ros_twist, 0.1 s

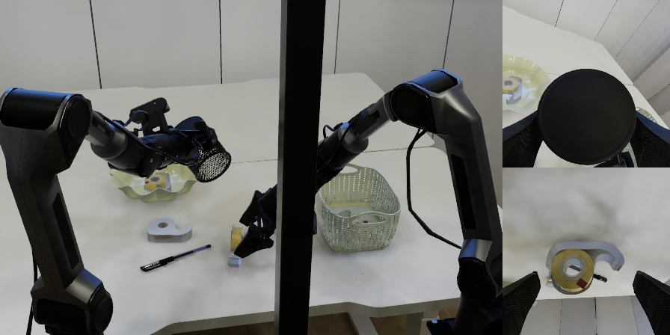R 293 30 59, 13 63 -76, -98 21 1, 99. L 381 122 222, 84 -46 -31, -29 -84 45, 79. Camera -709 145 737, 88 -11 -47, -12 -99 0

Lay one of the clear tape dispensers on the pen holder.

right_twist: {linear: {x: 0.003, y: 0.016, z: -0.059}, angular: {x: 0.00, y: 0.00, z: 0.00}}
right_gripper: {position: 0.100}
left_twist: {linear: {x: 0.000, y: 0.000, z: 0.000}, angular: {x: 0.00, y: 0.00, z: 0.00}}
left_gripper: {position: 0.072}
